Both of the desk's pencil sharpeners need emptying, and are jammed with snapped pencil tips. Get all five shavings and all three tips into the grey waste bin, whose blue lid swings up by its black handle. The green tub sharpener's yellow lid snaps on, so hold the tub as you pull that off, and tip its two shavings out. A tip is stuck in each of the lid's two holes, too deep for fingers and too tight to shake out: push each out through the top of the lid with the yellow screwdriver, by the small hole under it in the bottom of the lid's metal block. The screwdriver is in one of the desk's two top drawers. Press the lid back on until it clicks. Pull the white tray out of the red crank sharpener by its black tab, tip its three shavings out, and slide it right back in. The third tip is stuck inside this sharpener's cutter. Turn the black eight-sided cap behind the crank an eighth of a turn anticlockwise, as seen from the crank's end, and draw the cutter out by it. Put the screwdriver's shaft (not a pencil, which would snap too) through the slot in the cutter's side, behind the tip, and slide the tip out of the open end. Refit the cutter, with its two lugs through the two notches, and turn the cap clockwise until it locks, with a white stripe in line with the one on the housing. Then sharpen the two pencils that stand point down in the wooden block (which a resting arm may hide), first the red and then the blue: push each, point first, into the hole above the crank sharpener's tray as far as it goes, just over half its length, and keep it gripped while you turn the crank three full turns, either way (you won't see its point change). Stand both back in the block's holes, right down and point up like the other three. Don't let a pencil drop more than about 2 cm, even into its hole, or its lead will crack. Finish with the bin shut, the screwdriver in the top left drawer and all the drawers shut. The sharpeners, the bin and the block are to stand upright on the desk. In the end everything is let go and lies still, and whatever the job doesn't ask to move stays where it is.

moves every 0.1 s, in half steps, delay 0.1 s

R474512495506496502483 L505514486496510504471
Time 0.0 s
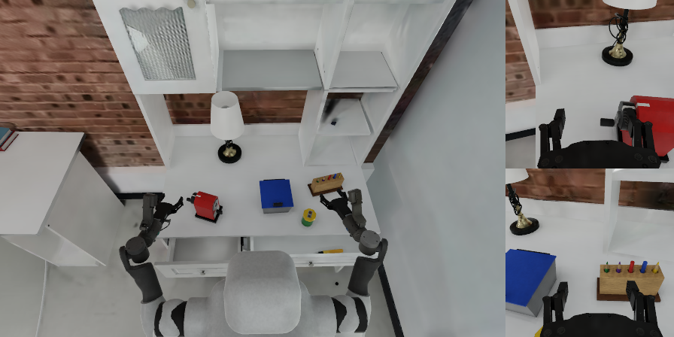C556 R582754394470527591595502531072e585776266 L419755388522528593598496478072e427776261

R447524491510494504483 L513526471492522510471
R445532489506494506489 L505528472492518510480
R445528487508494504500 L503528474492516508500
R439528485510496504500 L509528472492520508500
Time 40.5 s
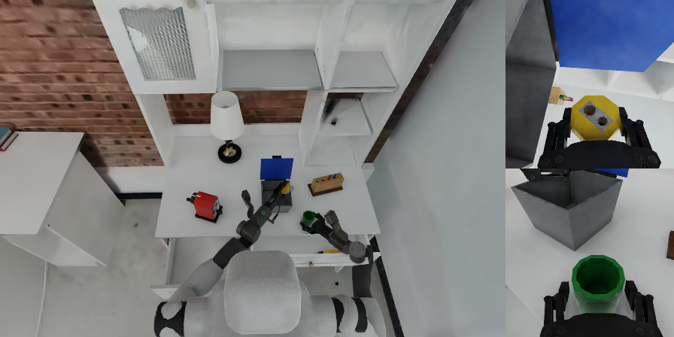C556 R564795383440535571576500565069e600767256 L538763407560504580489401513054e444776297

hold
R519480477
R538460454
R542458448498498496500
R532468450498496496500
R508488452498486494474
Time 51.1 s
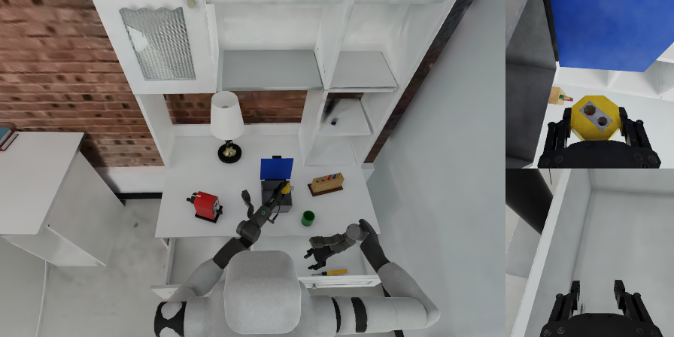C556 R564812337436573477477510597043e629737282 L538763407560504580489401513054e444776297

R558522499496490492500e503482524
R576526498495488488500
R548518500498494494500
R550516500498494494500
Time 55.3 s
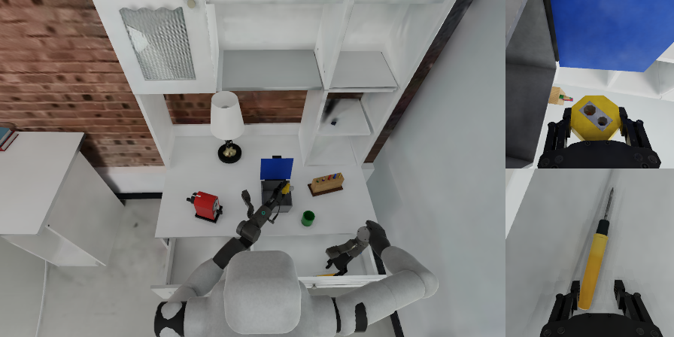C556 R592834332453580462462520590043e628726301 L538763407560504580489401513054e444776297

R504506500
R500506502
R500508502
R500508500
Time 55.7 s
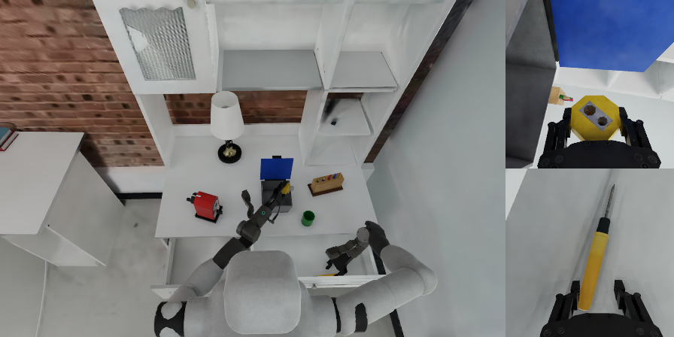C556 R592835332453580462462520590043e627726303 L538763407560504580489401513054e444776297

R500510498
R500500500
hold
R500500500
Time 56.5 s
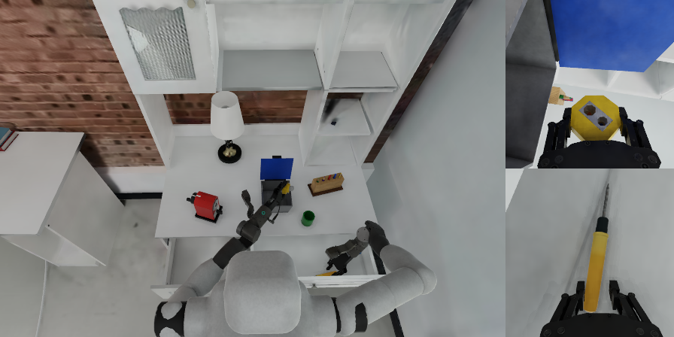C556 R592835333453580462462520590024e627726303 L538763407560504580489401513054e444776297

R500500500500500500482
R500500500500500500482
R500500500500500500482
R500478502
R500456502
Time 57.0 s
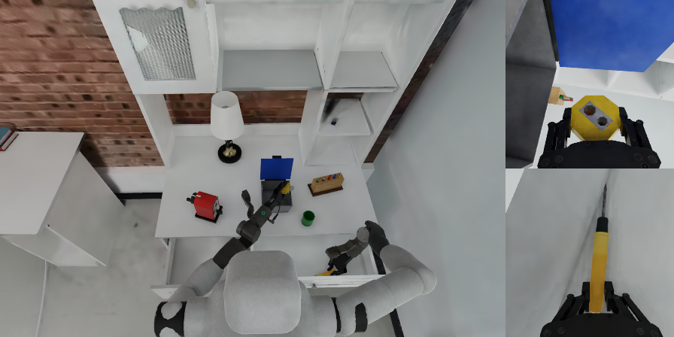C556 R592835332453580462462520590018e627725303 L538763407560504580489401513054e444776297

R499438522
R496432536
R494426548
R496426550
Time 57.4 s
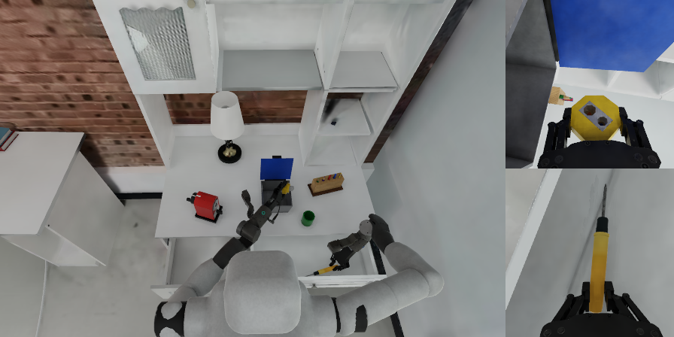C556 R592823336453580461462521590018e629721301 L538763407560504580489401513054e444776297

R498454532
R499484514
hold
hold
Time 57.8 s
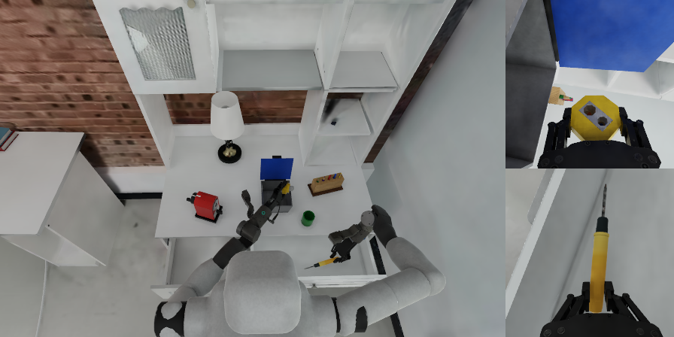C556 R592815341453580462462520590018e630719300 L538763407560504580489401513054e444776297

hold
R492524498510504504490
R482546497522510507490
R479560485524512509490
R477562483524512509490
R481554485520510507490
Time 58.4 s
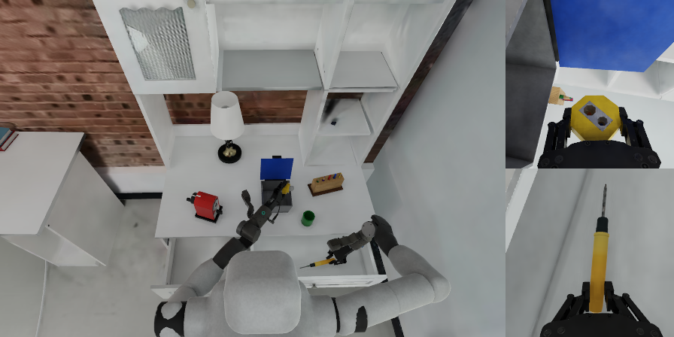C556 R589824342447582479468503595018e631719296 L538763407560504580489401513054e444776297

R483546485516508505490
R490534490508506504490
R496526490
R500522498
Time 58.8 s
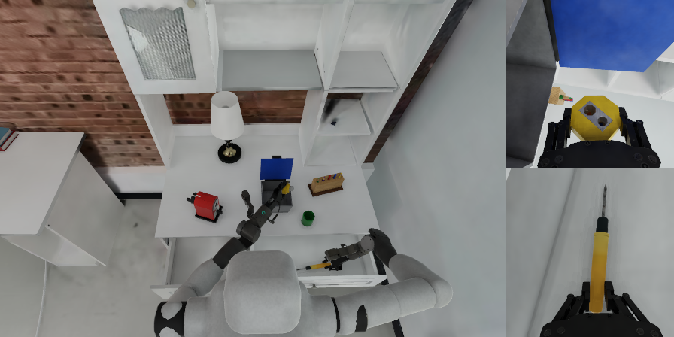C556 R586832341444582490473493596018e632720293 L538763407560504580489401513054e444776297

R500522498
R500514498500500500520
R500506498500500500520
R502504498500500498517
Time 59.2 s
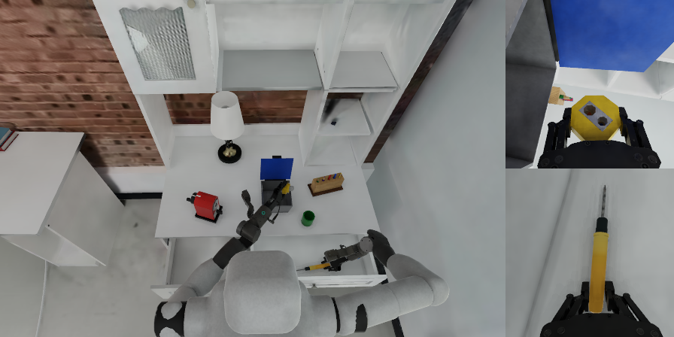C556 R586835341443582490473493596027e631722295 L538763407560504580489401513054e444776297

R502504498
hold
hold
hold
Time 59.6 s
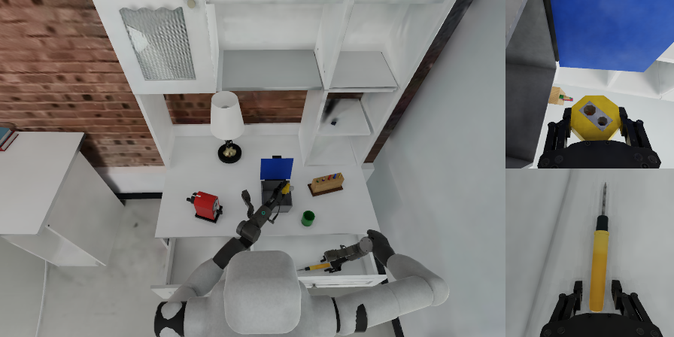C556 R586836341444582490473493596037e631722295 L538763407560504580489401513054e444776297

R488492497
R478484495
R468486496496504500500
R468492496494508500500
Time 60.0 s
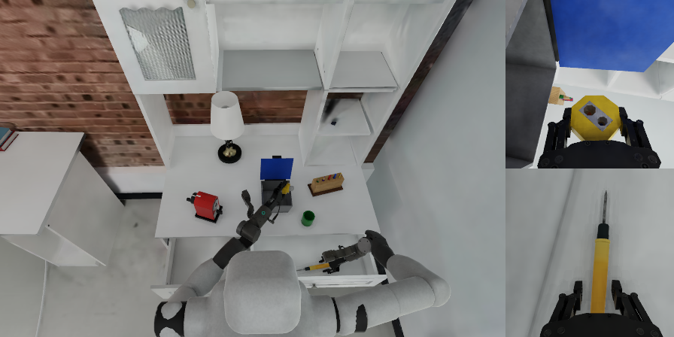C556 R583834339444582490474494596037e631721294 L538763407560504580489401513054e444776297

R470494497496508500500
R474496497496506500500
R480496499
R484498499498504502500
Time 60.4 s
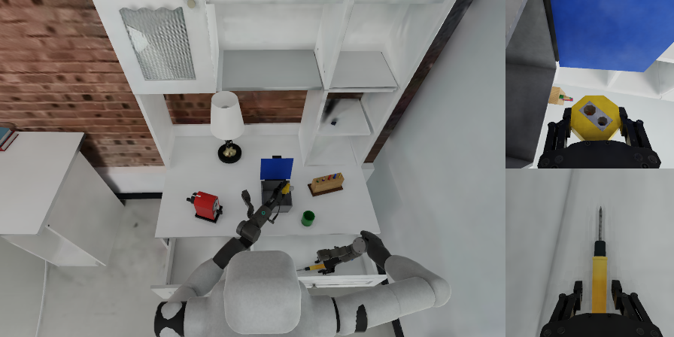C556 R578834338444582490479498598037e631721294 L538763407560504580489401513054e444776297

R482498499498504500500
R484498499498504500500
R482496499498504500500
R488498499
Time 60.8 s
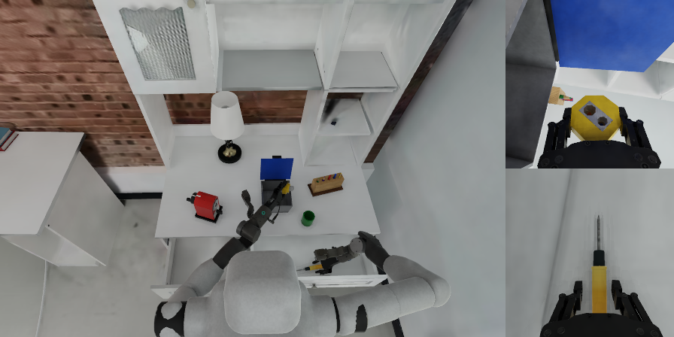C556 R575833338444582490482499598037e631721294 L538763407560504580489401513054e444776297

R492498500
hold
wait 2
R498504504
R496508504
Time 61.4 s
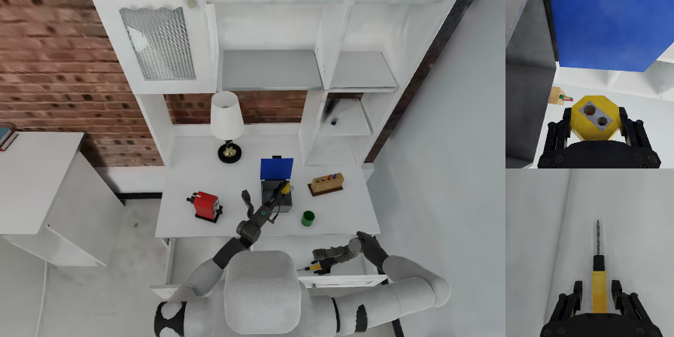C556 R574833338444582490482500598037e631721294 L538763407560504580489401513054e444776297

R496512502
R500512500
R502512498
R502510498
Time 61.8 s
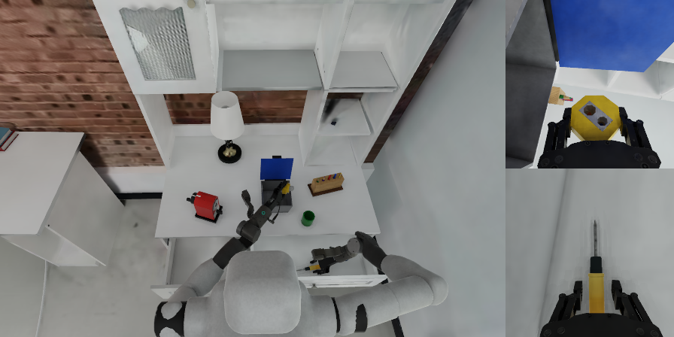C556 R573835339444582491483499598037e631722295 L538763407560504580489401513054e444776297

R500508498
R500508500
R502508498
R502508498
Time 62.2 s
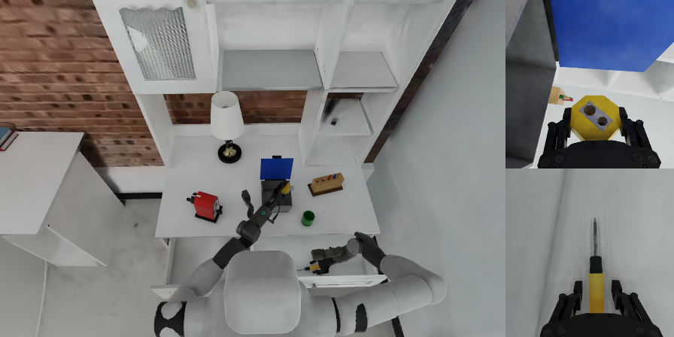C556 R573836339444582491483499598037e630723296 L538763407560504580489401513054e444776297

R502508498
R500500500
R500500500
R500498500
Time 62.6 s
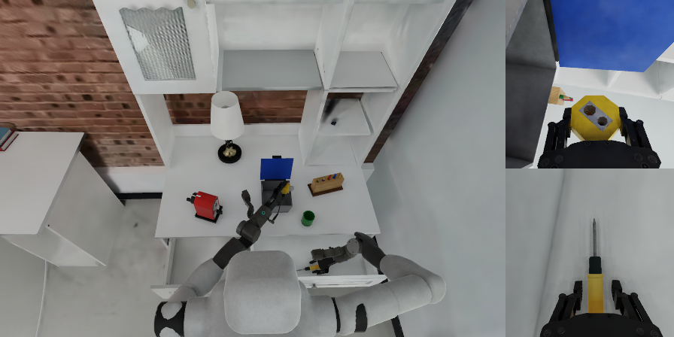C556 R573837339443582491483499598037e630723296 L538763407560504580489401513054e444776297

hold
R500498500
R502496500
R502496500500500502463
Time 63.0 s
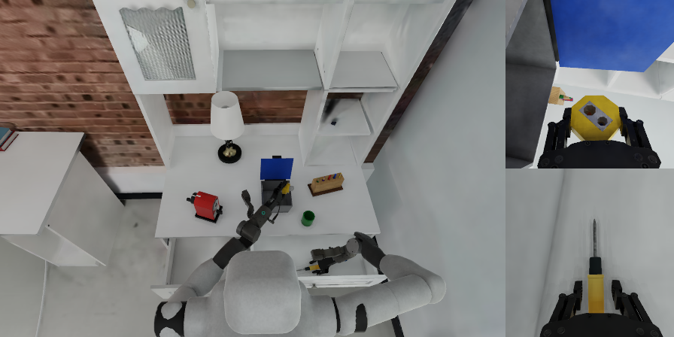C556 R573837339444582490483500598037e630723296 L538763407560504580489401513054e444776297

R500498500500500502463
R502500500500500500476
R502500500500500500481
R502500500500500500481
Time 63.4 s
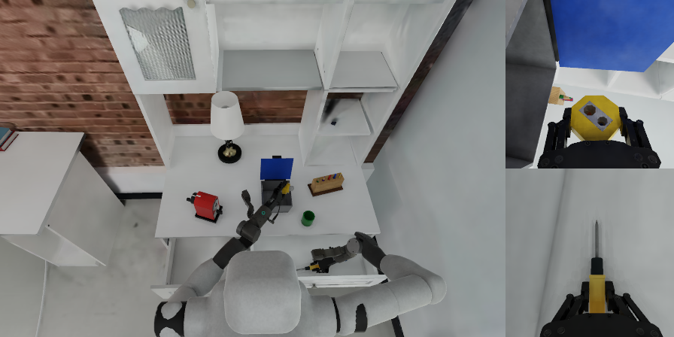C556 R573836339443582491483499598020e631723296 L538763407560504580489401513054e444776297

R500500500500500500481
R500482500
R502462502
R498438510
R497426516
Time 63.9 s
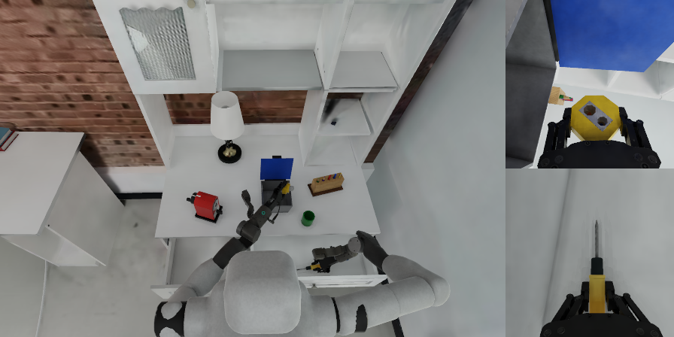C556 R573831338443582490483500598020e632720293 L538763407560504580489401513054e444776297

R497422518
R497426518
R497456512
R498484506
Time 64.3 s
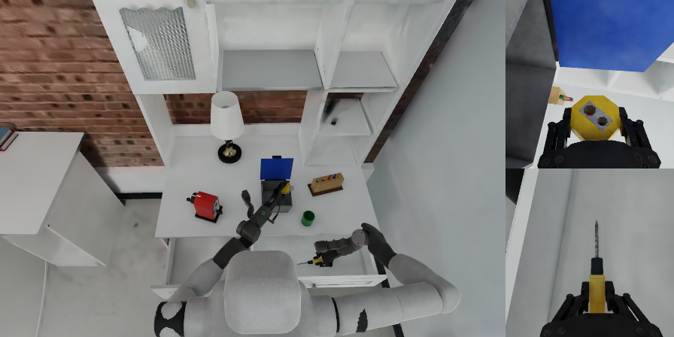C556 R573818341443582490483500598020e633716289 L538763407560504580489401513054e444776297

hold
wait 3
R483476521504500496490
R466452540508502494490
R453428558514504493490
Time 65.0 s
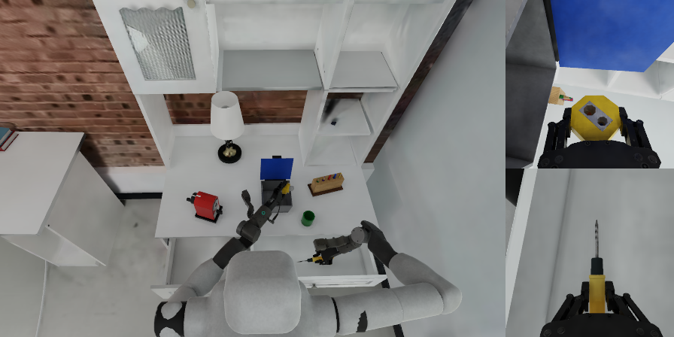C556 R571814344445583492484499599020e634715288 L538763407560504580489401513054e444776297

R453420560516506493490
R459412564520506493490
R467408562520508493490
R475406563522510493490
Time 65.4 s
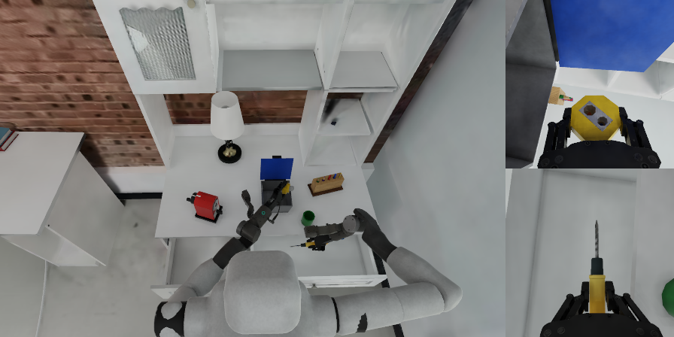C556 R563799356450586504488489599020e634713289 L538763407560504580489401513054e444776297

R481406563526510493490
R489406565528512493490
R495406566528514495490
R505408570530514497490
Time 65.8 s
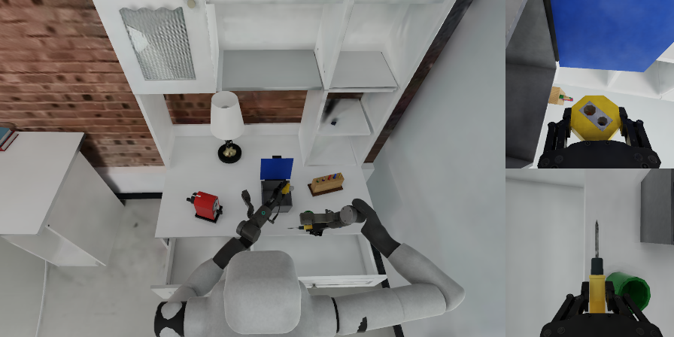C556 R561780368456587522496473596020e634711288 L538763407560504580489401513054e444776297

R512410574532514496490
R522418577532516496490
R526422581532516496490
R530436577530514499490
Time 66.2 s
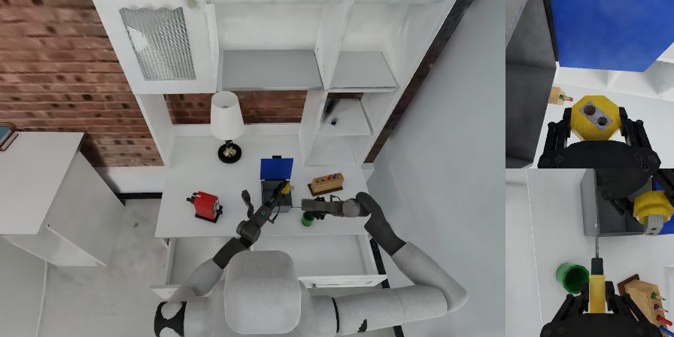C556 R564764383462581545505453588020e634709288 L538763407560504580489401513054e444776297

R530446575528514501490
R520472543514508501490e498510504
R509490516e498512504
hold
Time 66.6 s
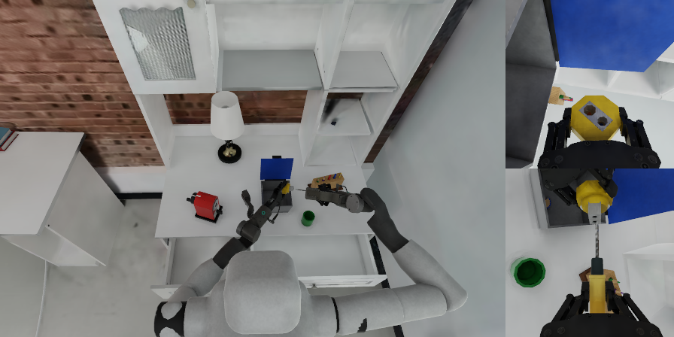C556 R568755394465573559511441580020e634709288 L538763407560504580489401513054e444776297

hold
hold
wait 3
R500506502
R498510506
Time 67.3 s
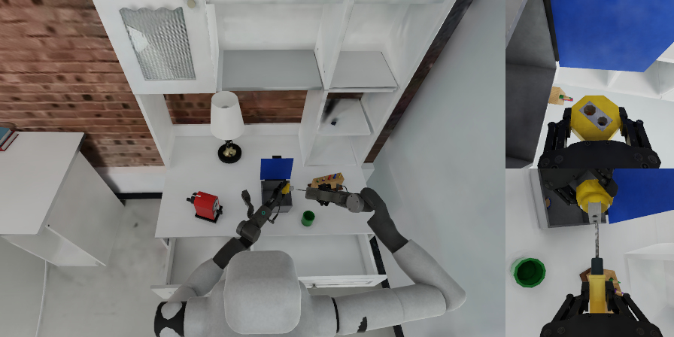C556 R568755394465573558511441580020e634710288 L538763407560504580489401513054e444776297

R498514508500502498490
R498514506
R494510504
R490506504
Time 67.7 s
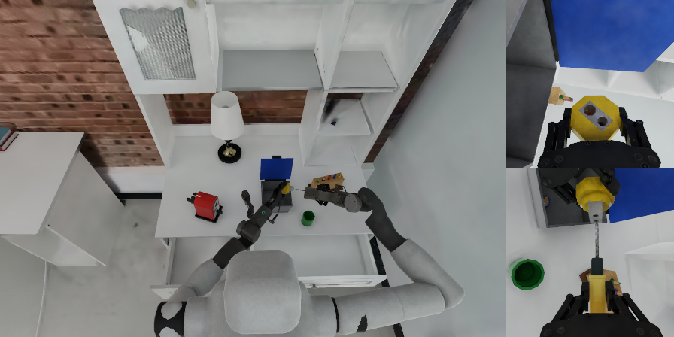C556 R568757396466574559511441580020e634711290 L538763407560504580489401513054e444776297

R486504503
R488504503
R488504503
R486504503
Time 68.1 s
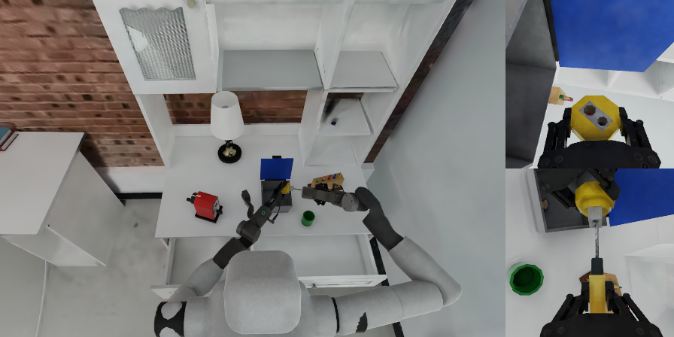C556 R566758396466574559511441580020e633711292 L538763407560504580489401513054e444776297

R484504503
R486504503
R484502503
R484502503
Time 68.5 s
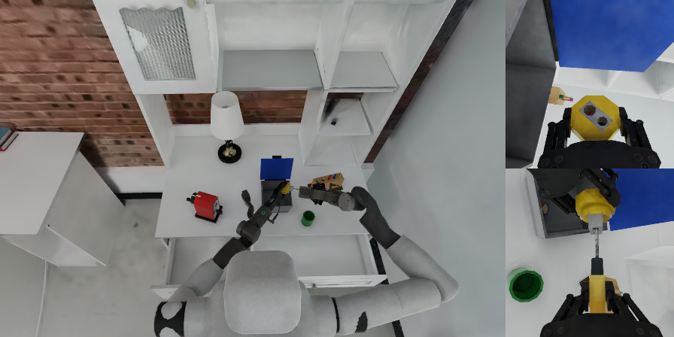C556 R563758397467574559511441580020e633712294 L538763407560504580489401513054e444776297

R482502503
R486504503
R486502503
R484504503
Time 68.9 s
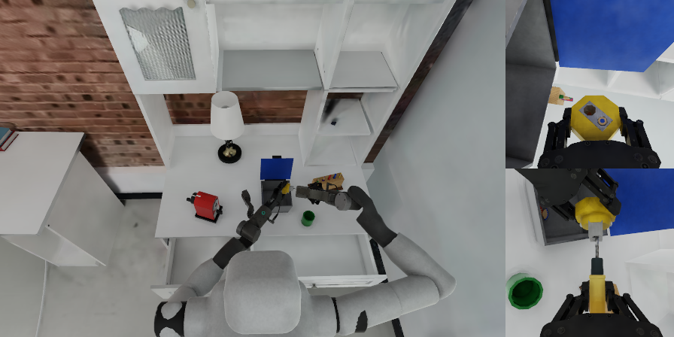C556 R561759398466574559511441580020e632712296 L538763407560504580489401513054e444776297

R484504503
R486502501
R486502503
R484502503
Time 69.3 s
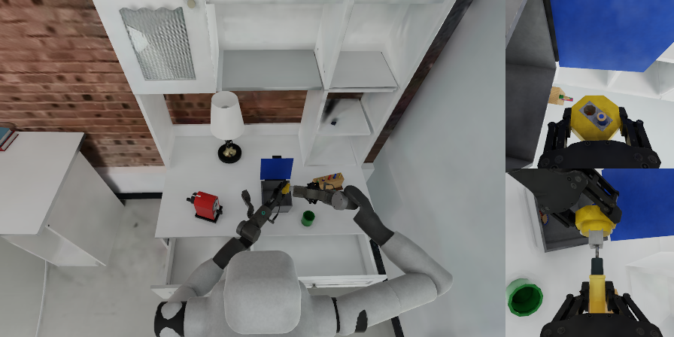C556 R558759398466574559511441580020e631713298 L538763407560504580489401513054e444776297

R484504503
R488502503
R498502500
R510500498
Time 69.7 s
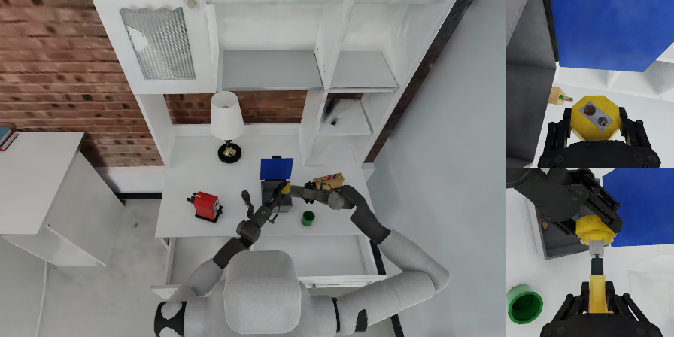C556 R555759399466574559511441580020e630713300 L538763407560504580489401513054e444776297

R516498495
R516498495
R514498495
R514498495
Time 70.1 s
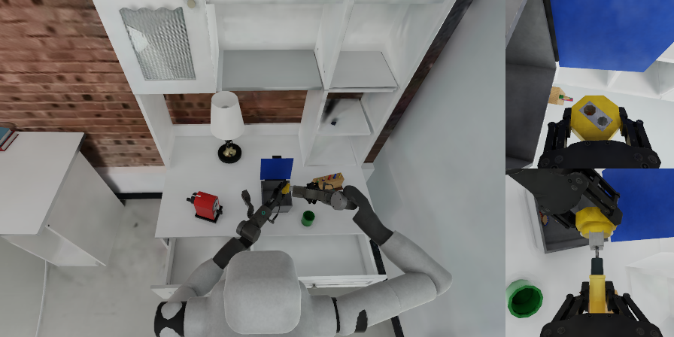C556 R558759398467574559511441580020e631713298 L538763407560504580489401513054e444776297

R508498498
R508498496
R512498495
R514496495
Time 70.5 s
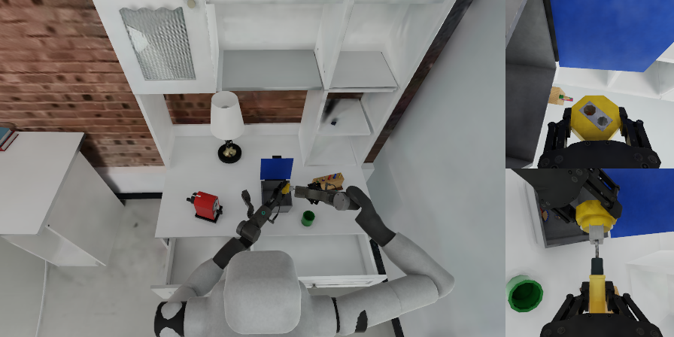C556 R560759398467574559511441580020e632713296 L538763407560504580489401513054e444776297

R514496495
R514496495
R514498495
R510498498
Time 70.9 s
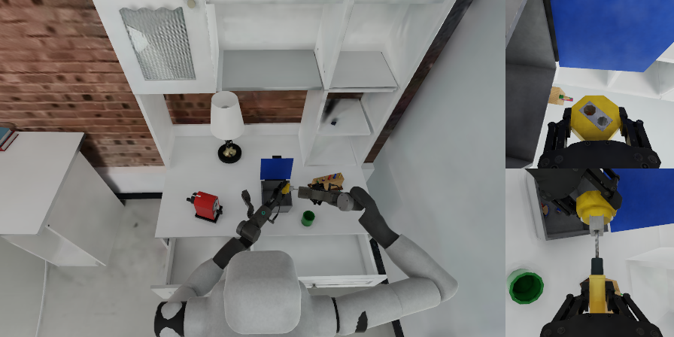C556 R563759397467574559511441580020e633712294 L538763407560504580489401513054e444776297

R510498498
R512496495
R516496495
R514496497
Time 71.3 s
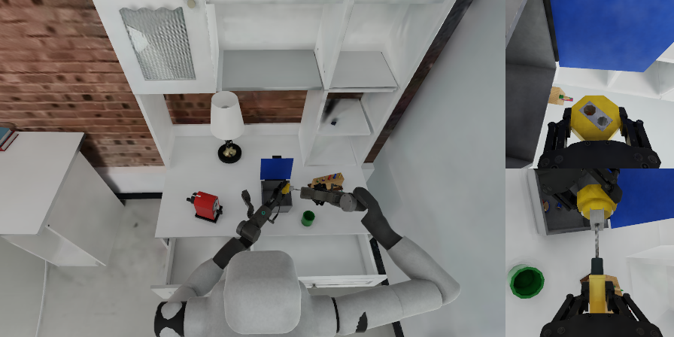C556 R565758396466574559511441580020e633712292 L538763407560504580489401513054e444776297

R514498497
R516496497
R512498497
R506502502
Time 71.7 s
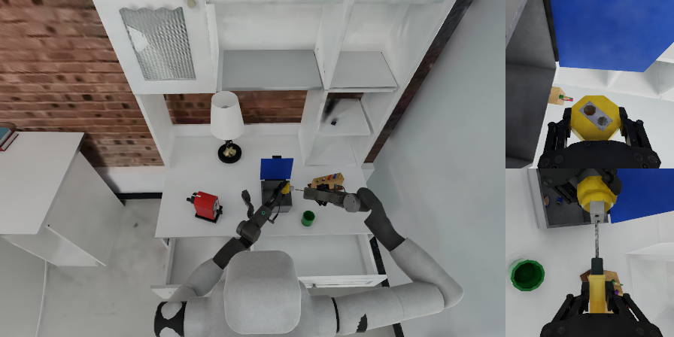C556 R568758396466574559511441580020e634711290 L538763407560504580489401513054e444776297

R504508506
R504512510
R502510506
R502510506
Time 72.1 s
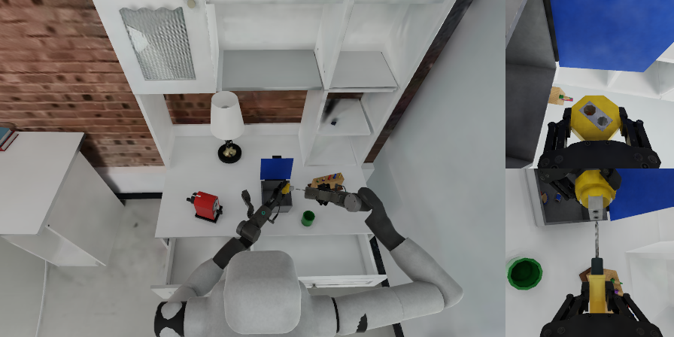C556 R569759397466574559511441580020e634711290 L538763407560504580489401513054e444776297

R504510508
R504514508
R502510506
R494506502
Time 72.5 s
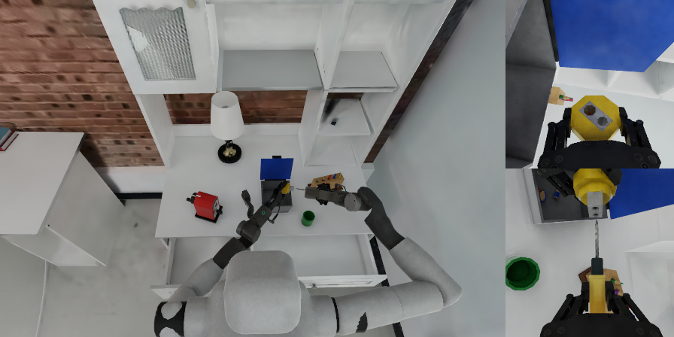C556 R570761398466574559511441580020e633712291 L538763407560504580489401513054e444776297

R488502503
R486504503
R486504503
R486504503
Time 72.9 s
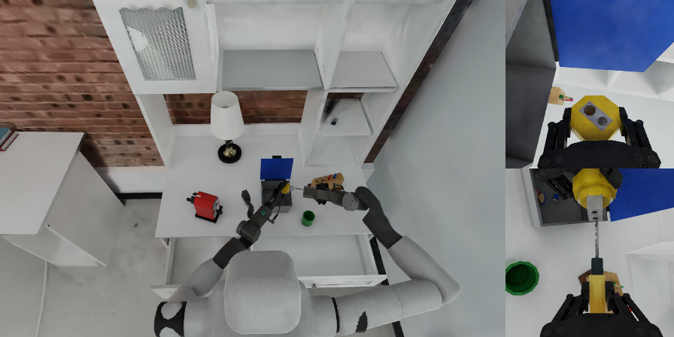C556 R568761399466574559511441580020e633712293 L538763407560504580489401513054e444776297

R484502503
R484504503
R486502503
R486502501
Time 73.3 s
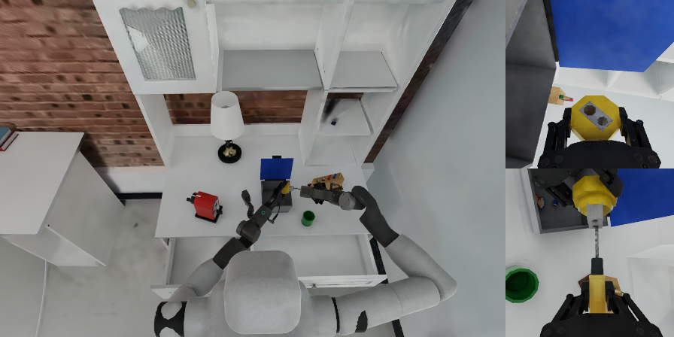C556 R565762400466574559511441580020e632713295 L538763407560504580489401513054e444776297

R484502503e496514510
R482504503e494514510
R482502501
R486502503
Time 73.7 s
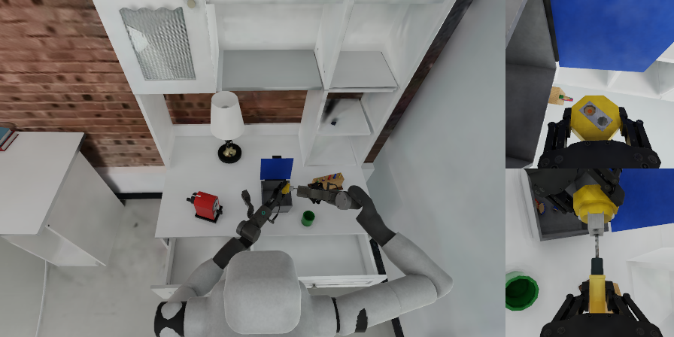C556 R562763400467574559511441580020e631715297 L538763407560504580489401513054e444776297

R484500503
R484502503
R486502503
R486502503
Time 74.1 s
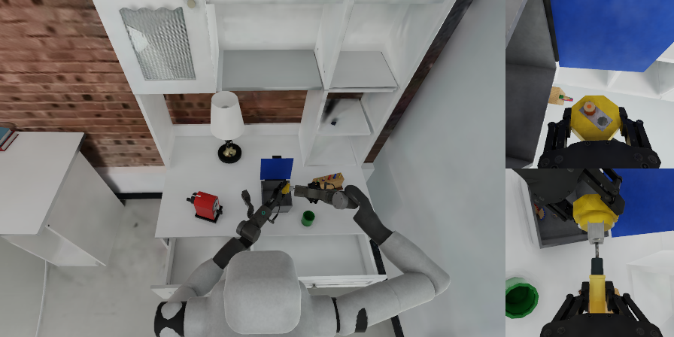C556 R560763401466574559511441580020e631715299 L538763407560504580489401513054e444776297

R486502503
R484502503
R486502503
R492502502
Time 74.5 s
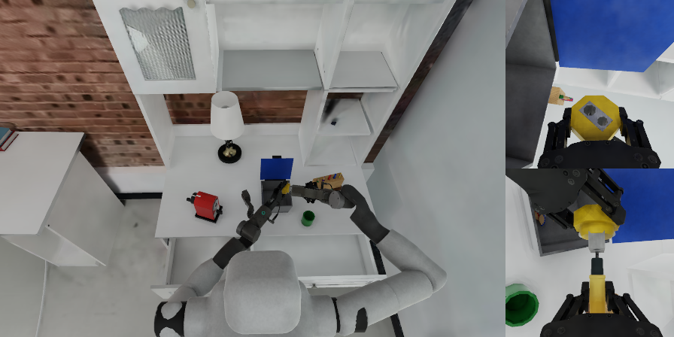C556 R557763401466574559511441580020e630716301 L538763407560504580489401513054e444776297

hold
hold
hold
R530496493
R557490485
